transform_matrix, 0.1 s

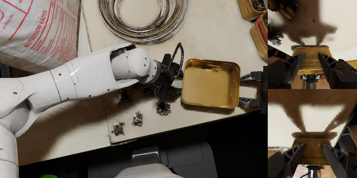R 211 -349 52, 21 71 -67, -96 29 1, 50. L 269 -169 52, -18 -60 -78, 96 -29 0, 49. Camera 165 -43 852, 14 4 -99, -17 -98 -7
right matrix: -0.202 -0.957 0.210 0.211 -0.644 0.292 0.707 -0.349 -0.738 0.008 -0.675 0.052; gripper: 0.050
left matrix: 0.226 0.957 -0.181 0.269 0.749 -0.290 -0.596 -0.169 -0.623 -0.001 -0.782 0.052; gripper: 0.049

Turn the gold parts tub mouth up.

right matrix: -0.196 -0.956 0.217 0.212 -0.638 0.293 0.713 -0.355 -0.745 0.001 -0.667 0.052
left matrix: 0.231 0.955 -0.187 0.268 0.741 -0.297 -0.602 -0.165 -0.630 0.001 -0.776 0.052; gripper: 0.050
